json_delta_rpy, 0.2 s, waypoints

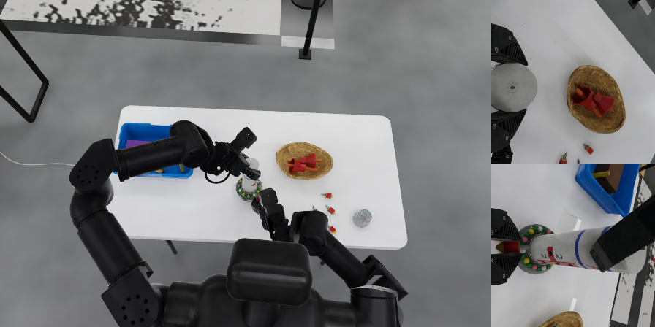R 398 9 135, 62 33 -71, 46 -89 0, 16. L 486 47 229, 32 -37 -87, -75 -66 0, 56. Camera -26 35 1298, 44 3 -90, 9 -100 1

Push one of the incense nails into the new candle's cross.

{"right": {"position": {"x": 8.2, "y": 4.9, "z": 5.0}, "rotation": {"roll": 0.1, "pitch": -0.3, "yaw": -0.1}, "grip": 0.00}, "left": {"position": {"x": -0.9, "y": 1.0, "z": -2.1}, "rotation": {"roll": 0.2, "pitch": 0.2, "yaw": -0.2}, "grip": 0.40}}
